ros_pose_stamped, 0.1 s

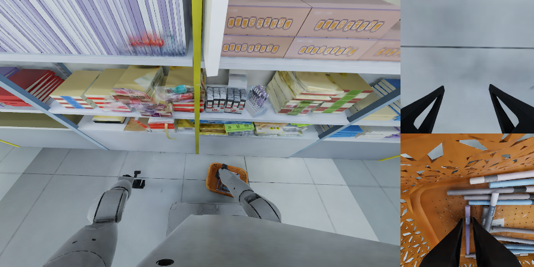R 398 -133 17, 7 0 -100, -37 -93 -2, 19. L 308 576 49, 0 0 -100, 0 -100 0, 89. Base. Camera 159 61 1153, 53 0 -85, 2 -100 1
right_pose: {position: {x: 0.3983, y: -0.1334, z: 0.0172}, orientation: {x: -0.981, y: 0.190, z: -0.035, w: 0.005}}
right_gripper: {position: 0.0193}
left_pose: {position: {x: 0.3080, y: 0.5760, z: 0.0491}, orientation: {x: -1.000, y: -0.001, z: 0.000, w: 0.000}}
left_gripper: {position: 0.0890}
base: {forward: 0.0000, left: 0.0000, turn_left: 0.000}

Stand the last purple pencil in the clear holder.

right_pose: {position: {x: 0.3995, y: -0.1323, z: 0.0176}, orientation: {x: -0.981, y: 0.190, z: -0.034, w: 0.005}}
right_gripper: {position: 0.0137}
